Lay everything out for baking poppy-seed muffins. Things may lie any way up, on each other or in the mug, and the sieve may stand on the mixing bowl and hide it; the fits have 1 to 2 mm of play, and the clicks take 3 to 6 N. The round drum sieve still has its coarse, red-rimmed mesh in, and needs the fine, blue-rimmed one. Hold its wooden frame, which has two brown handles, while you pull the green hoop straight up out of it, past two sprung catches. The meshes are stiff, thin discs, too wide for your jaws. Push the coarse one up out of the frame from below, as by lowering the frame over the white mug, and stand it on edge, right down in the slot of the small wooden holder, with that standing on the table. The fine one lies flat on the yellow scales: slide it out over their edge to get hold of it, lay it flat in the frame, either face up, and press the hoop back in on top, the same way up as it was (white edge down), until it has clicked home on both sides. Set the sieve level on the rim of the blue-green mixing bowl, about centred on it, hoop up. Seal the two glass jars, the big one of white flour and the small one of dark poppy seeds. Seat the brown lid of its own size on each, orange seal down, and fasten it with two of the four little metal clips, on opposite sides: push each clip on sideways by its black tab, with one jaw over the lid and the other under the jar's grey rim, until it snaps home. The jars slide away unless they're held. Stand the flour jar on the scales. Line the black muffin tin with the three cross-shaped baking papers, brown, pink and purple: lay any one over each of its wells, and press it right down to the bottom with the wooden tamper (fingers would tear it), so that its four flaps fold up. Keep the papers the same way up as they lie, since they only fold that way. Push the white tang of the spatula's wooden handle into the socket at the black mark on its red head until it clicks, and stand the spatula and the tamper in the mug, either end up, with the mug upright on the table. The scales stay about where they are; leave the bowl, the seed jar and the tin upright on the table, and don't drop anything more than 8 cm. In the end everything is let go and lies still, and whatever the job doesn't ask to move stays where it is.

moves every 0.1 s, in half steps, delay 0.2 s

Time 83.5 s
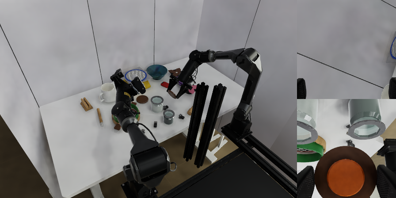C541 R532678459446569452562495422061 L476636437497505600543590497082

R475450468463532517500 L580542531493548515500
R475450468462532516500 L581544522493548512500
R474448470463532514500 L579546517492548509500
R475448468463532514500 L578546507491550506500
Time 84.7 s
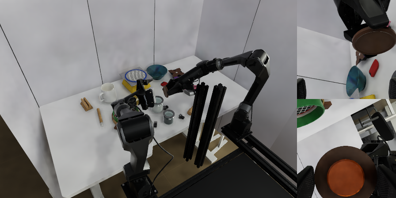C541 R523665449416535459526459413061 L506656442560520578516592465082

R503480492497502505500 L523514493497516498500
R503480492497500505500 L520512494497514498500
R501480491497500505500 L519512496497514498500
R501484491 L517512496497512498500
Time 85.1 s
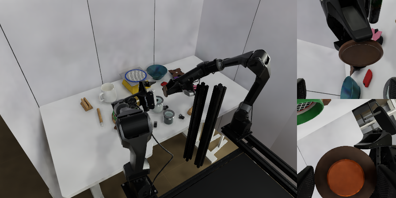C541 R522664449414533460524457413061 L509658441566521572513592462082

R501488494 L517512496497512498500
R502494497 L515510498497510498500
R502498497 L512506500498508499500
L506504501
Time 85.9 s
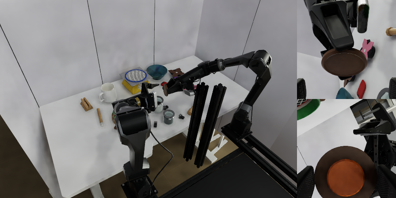C541 R523662448414531460525456413061 L513660439572522566510591460082

hold
hold
hold
hold
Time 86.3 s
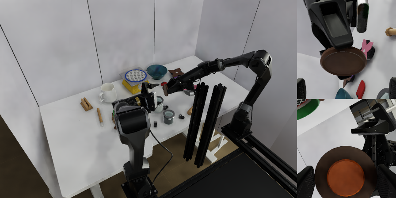C541 R523662448414531460525456414061 L513660440572522566510591459082

hold
L515500514
L525502525
L527504533
L519504533499494502500
L515504528499494502500
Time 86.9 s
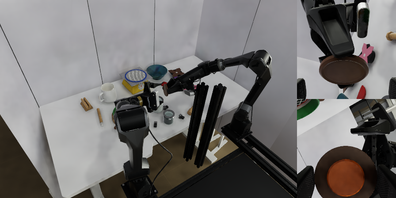C541 R523662448414531460525456414061 L516660441574521564509591459082

L511504524499494502500
L506504518499494502500
L504504517
L504504517
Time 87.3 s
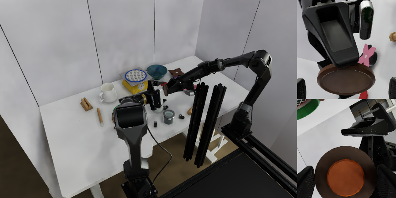C541 R523662448414531460525456414061 L520661445573522564509591459082

L506504518
L504502517
L501502513
L497502508
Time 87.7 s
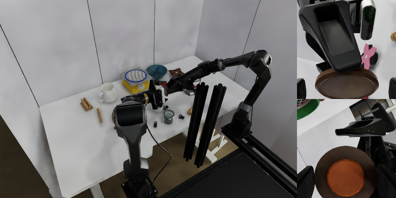C541 R523662448414531460525456414061 L522661447573522565509591459082

L495502504
L495502504
L495502504
L495502504
L495502504
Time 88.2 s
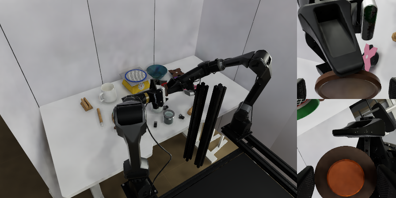C541 R523662448414531460525456414061 L522661448573522565509591459082

hold
L499500502500500500495
L500500500500500500495
L500500500500500500490
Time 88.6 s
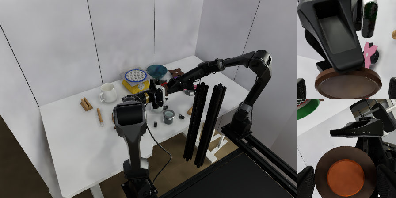C541 R523662448414531460525456414061 L522662448572523566509591459081

L500500500500500500490
L500500500500500500490
L500500500500500500490
L500500500500500500490
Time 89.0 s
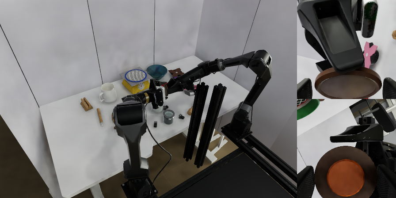C541 R523662448414531460525456414061 L522662448572523566509591459067

L500500500500500500490
L500498500500500500490
L500498500500500500495
R500500500502500501518 L500498500500500500495
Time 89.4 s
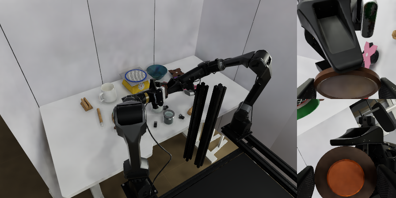C541 R523662448414531460525456414061 L522662448572523566509591459061

R500500500500500500518 L500500500500500500495
R500500500500500500510 L500500500500500500505
hold
hold
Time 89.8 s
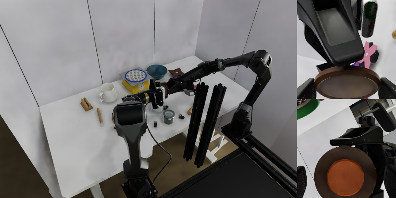C541 R523662448414531460525456413078 L522662448572523566509591459061

hold
R521494511
R545486523
R560482528
R565484529
R560496533516496489500 L500510496505494515500
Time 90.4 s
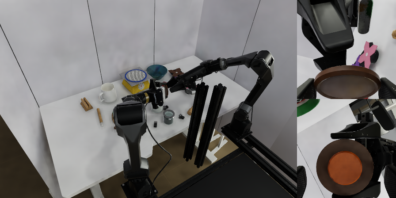C541 R526660450413529460525457413078 L522662448572523566509591459061

R553508536531494484500 L501520494511488528500
R549514542543492480500 L501528491515484540500
R547512546548492480500 L499532490515484545500
R546512547548492480500 L499534490513488548500
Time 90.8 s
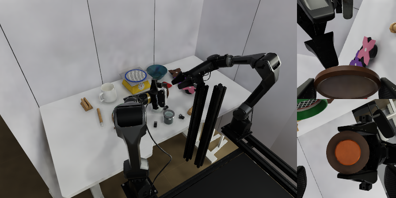C541 R536659455416537461526465410078 L522663448567527569502593462061

R546512550549492479500 L499534490510490549500
R545512552549492479500 L499534487507492549500
R547512553550492480500 L499536487507492549500
R547512553550494480500 L497536486504496550500
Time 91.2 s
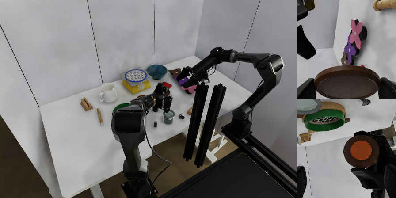C541 R543660462422555469528486405078 L523668447554538575479592468061

R548510556552494481500 L497536486503498552500
R547510557552492481500 L497536486499500551500
R547508560554492482500 L496536488496502552500
R546508562554494482500 L496530491494502551500
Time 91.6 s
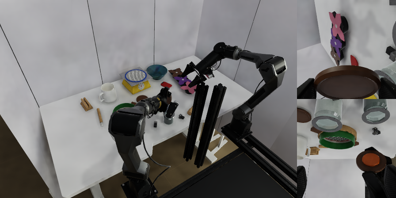C541 R551662468430569480533507406078 L524674445541550576454584470061

R546506562554494482500 L497528493494504551500
R546504566556494483500 L498530492489508552500
R546502566556494483500 L496534491486508553500
R546504566556494483500 L497534489483510550500
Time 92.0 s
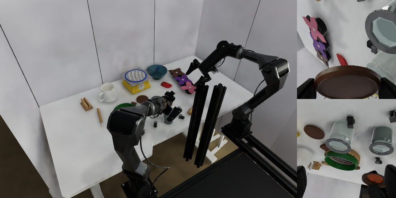C541 R559665475440580497542529414078 L524679444525563574430565469061

R547506565554494482500 L497534489482508548500
R550508564555494480500 L497534489479510548500
R550506564555492480500 L497532489479510548500
R550504564555492480500 L497532489476510546500
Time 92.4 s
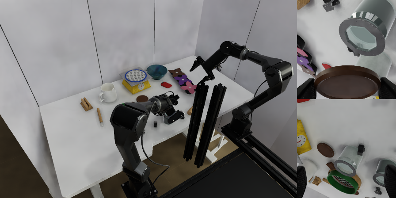C541 R566666482447583516549546426078 L525684442510574566414540468061

R550502564555492480500 L496532488474512545500
R548502563557492481500 L496532488472512544500
R548500563557492481500 L497530486470512545500
R534496547542494486500 L495520490478508531500
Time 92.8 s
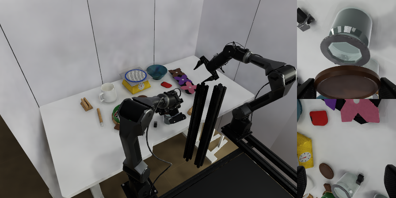C541 R573668489453582533557557441078 L526688441497582557407518469061

R531494545538494488500 L494512491487504518500
R530494542536494487500 L492506495495502508500
R530494542536496487500 L495502497497502505500
R521492534530496490500
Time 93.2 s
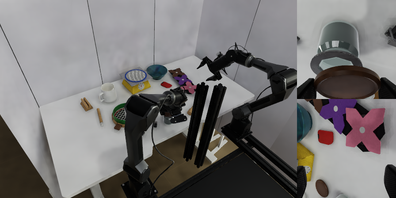C541 R578669494457577547563563456078 L526691440487587548404501471061

R519490531526498493500 L497502498
R517490529524498492500 L496502500
R517490529524498492500
R519490531524498492500
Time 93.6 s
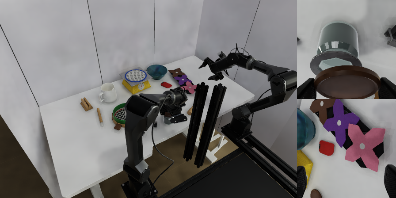C541 R581670498459573555567565465078 L526691440486587547404500471061

R520490529524498492500
R518490528523496493500
R513490525521498497500
R507488519515498498500
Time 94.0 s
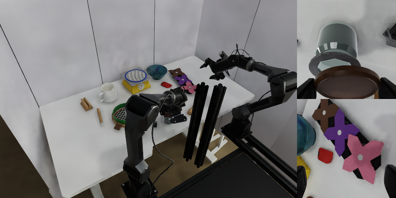C541 R584670500461569560571565471078 L526691440486587547404499472061

R505486515512500500500
R503486514510502499500
R503488514510502499500
R503488514507502500500
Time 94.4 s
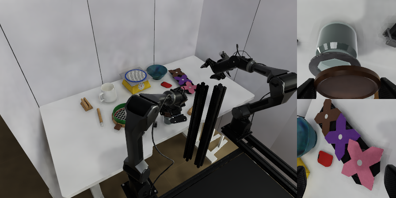C541 R585670501460567562571565475078 L526691440486587547404499472061

R503492511507500500500
R501494506
R501496506
hold
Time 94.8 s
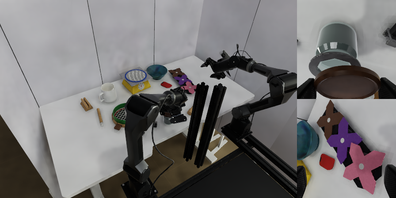C541 R585669502461565565572566477078 L526691440486587547404499472061

hold
hold
hold
L505506510
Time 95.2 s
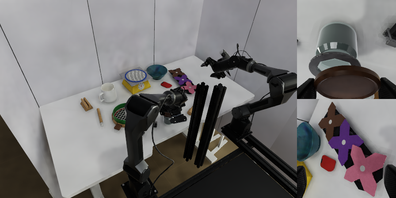C541 R585669503460565565571566478078 L526691440486587547404499472061

L509510520502500501500
L512512526
L512512526
L511508521
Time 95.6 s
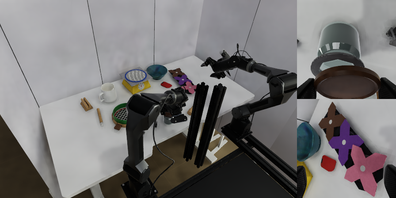C541 R585669503460565565571566478078 L526692441485587547404498472061

L509510513
L505512508
L504512505
L503516502
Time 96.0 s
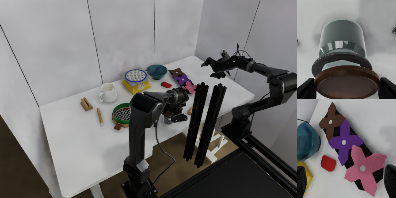C541 R585669503460565565571566478078 L527694444484587547404497472061

L503520499
L501520498
L501516498
L499514494
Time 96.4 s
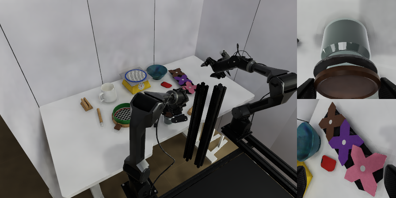C541 R585669503460565565571566478078 L528695445484587548404498472061

L499514494
L499514494
L499514494
L497514493
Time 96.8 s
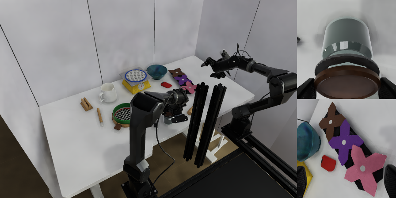C541 R585669503460565565571566478078 L528696445485586548404499472061

L497512493
L498512492
L498512492
L499508490
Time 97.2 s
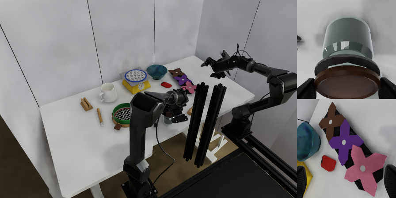C541 R585669503460565565571566478078 L528696445485586549404500472061

L499502487
L499508487
L500514488
L502512489
L502512489
L500512488
L500512488
L500512488495502504500
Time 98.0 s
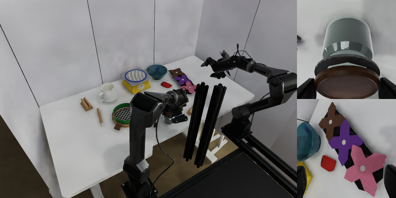C541 R585669503460565565571566477078 L528696445485586549404500471061

L500512488495502504500
L500512488
L502512489
L502504489
L502498489
L502494489
L501490491
L501490491
L501492491
L503492492
L501492494
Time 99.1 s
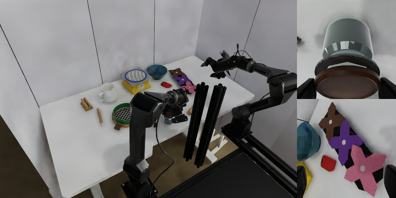C541 R585669503460565565571566477078 L528696445485586548404499472061

L501492494
L501492494
L501492494
L502494497
L502494501
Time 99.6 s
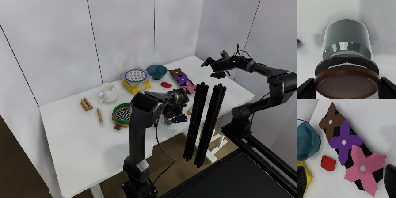C541 R585669503460565565571566477078 L528695444484587547404498472061

L501494503
L501494503
L501494503
L501496503
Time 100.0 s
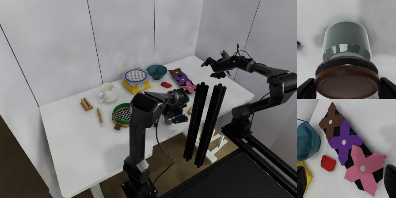C541 R585669503460565565571566477078 L528695444484587547404497472061

L502496504
L502496504
L502498504
L502498504
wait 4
L500504500
L498508499
L498510499
L499512497
L499516497
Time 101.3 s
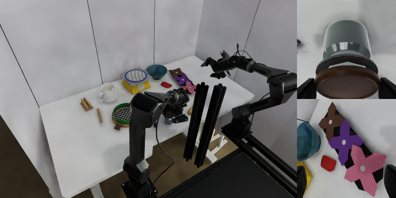C541 R585669503460565565571566477078 L528695444484587547404498472061

L499520494
L499518494
L497518493
L497516493
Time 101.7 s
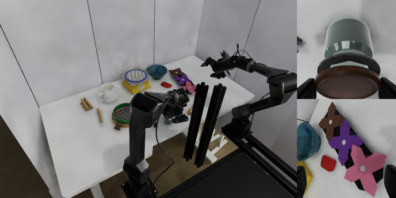C541 R585669503460565565571566477078 L528695444485586548404499472061

L499516494
L499516494
L499516494
L499514494
L499512494
L499510494
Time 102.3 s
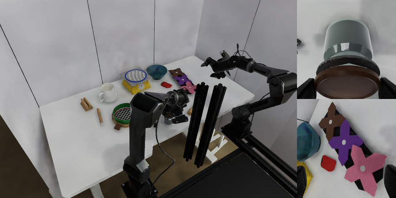C541 R585669503460565565571566477078 L528695444485586548404499472061

L499510494
L500510496
L499504494
L499496494
L499498494
L498498496
L499498497
hold
L499498497498500499515
L499498497498500499515
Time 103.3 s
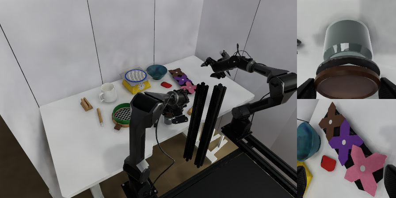C541 R585669503460565565571566477078 L528696444485586548404498473061

L499498497499498497509
L498496499
L496494502
L498494503
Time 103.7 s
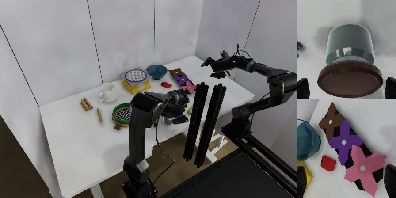C541 R585669503460565565571566477078 L529696443485587547404499472075

L498494503
L499494502
L499494502
L499496502
L499496502
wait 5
L501484494
L504468486
L504456482
L511450479
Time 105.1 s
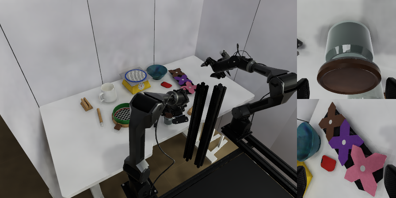C541 R585669503460565565571566477078 L528695443485587548404499472075

L504434493501488494500
L494418506503476488500
L488428516504464482500
L484446518504458479500
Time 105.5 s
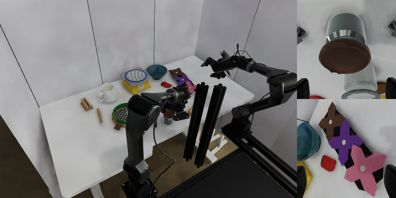C541 R585669503460565565571566477078 L528686441484586548405500469075

L480466521503454476505
L482474522503452476505
L483482523504452474500
L485488524503452476500
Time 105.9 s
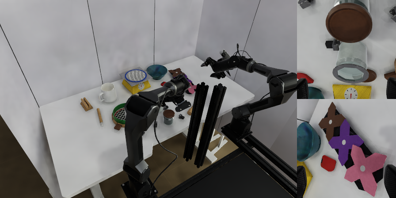C541 R585669503460565565571566477078 L524675445483586548417513446080

L485494524503454476500
L485496524503454476500
L485498524504454474500
L487500525503452473500
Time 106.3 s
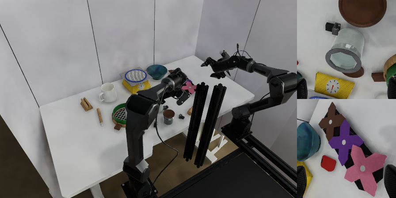C541 R585669503460565565571566477078 L521673449481587546432523430080

L487500525503452473500
L487502525503452476500
L487502525503452476500
L487504525503452476500
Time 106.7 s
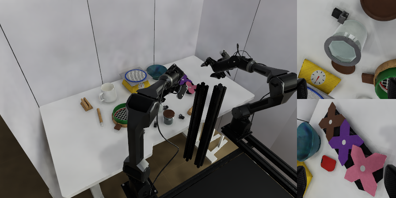C541 R585669503460565565571566477078 L518672453481588544456533416080

L487506525504452474505
L489506526504454474505
L489506526504454474500
L488508528504454474500
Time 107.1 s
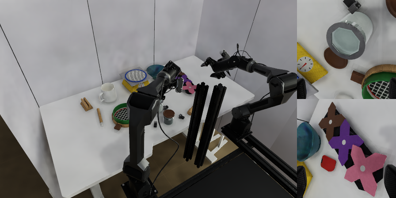C541 R585669503460565565571566477078 L514672457479589541484539409083

L486508527504452474500
L487510525504452474500
L489510526504452474500
L489510526504452474500
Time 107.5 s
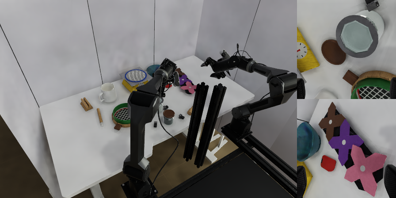C541 R585669503460565565571566477078 L510672461480590539516542411084

L488512528506452475500
L488512528506452475500
L488514528506454475500
L488514528505454473500
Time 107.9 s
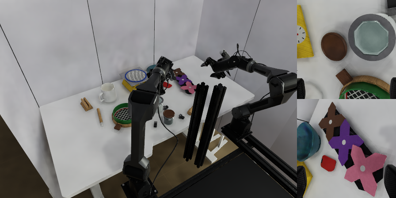C541 R585669503460565565571566477078 L507673465480591537540542419084

L488516528505452473500
L489516529505452473500
L488518528506452475505
L490518527506454475505
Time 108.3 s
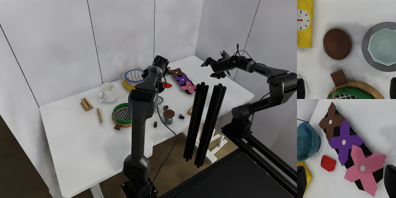C541 R585669503460565565571566477078 L503675469482592536564538434084

L489518529506454475500
L488518530507454474500
L488520530507452474500
L488522530507452474500
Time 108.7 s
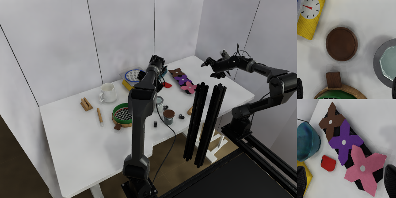C541 R585669503460565565571566477078 L500678473484592534583532454089

L490524531507452474500
L490526531507454474500
L489528533509454475500
L489532536510454473500
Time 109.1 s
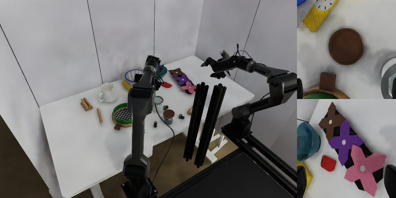C541 R585669503460565565571566477078 L496682477486594532596521482089

L488538538510454473500
L490542539510454473500
L496528528509468482500
L500528523507478485500
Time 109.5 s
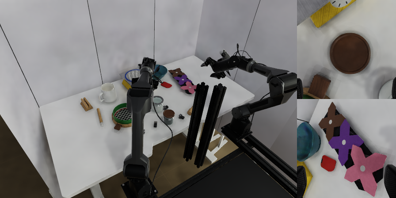C541 R585669503460565565571566477078 L493688481488594532599509508089

L504528519506484490500
L504532517505486492500
L503534514503488492500
L503532511503490492500
